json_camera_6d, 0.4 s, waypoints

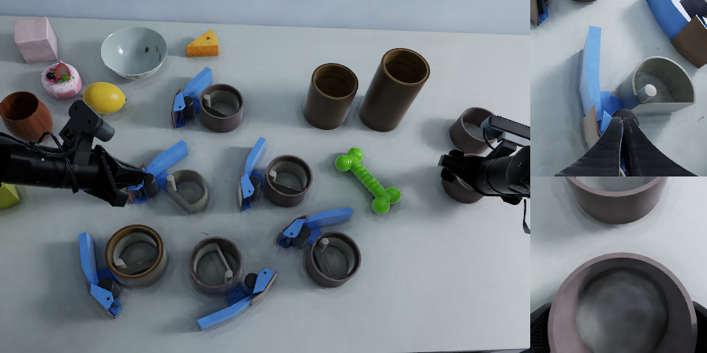R 382 2 795, 7 3 100, 93 35 -8, 87. L -212 -2 701, 61 8 79, 65 51 -56, 2. Camera 704, 9 -46 -88
{"right": {"position": [0.382, 0.002, 0.795], "rotation": [0.354, -0.935, 0.001, 0.933, 0.353, -0.076], "gripper": 0.087}, "left": {"position": [-0.212, -0.002, 0.701], "rotation": [0.447, -0.857, -0.257, 0.651, 0.508, -0.563], "gripper": 0.002}}

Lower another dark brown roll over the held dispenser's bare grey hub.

{"right": {"position": [0.383, -0.004, 0.784], "rotation": [0.354, -0.935, 0.001, 0.933, 0.353, -0.076], "gripper": 0.100}, "left": {"position": [-0.215, 0.004, 0.707], "rotation": [0.458, -0.858, -0.232, 0.657, 0.502, -0.562], "gripper": 0.002}}
